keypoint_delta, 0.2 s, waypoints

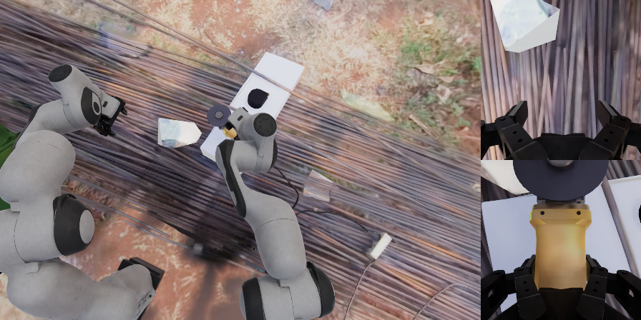R -1 1043 382, -22 95 24, 69 -2 72, 54. L -472 1008 424, 9 100 -5, -38 -1 -92, 85. Camera 1292, 0 96 26, 100 0 0

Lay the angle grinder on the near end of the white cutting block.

R487523521517494536463497476 L500500500498500496502500504
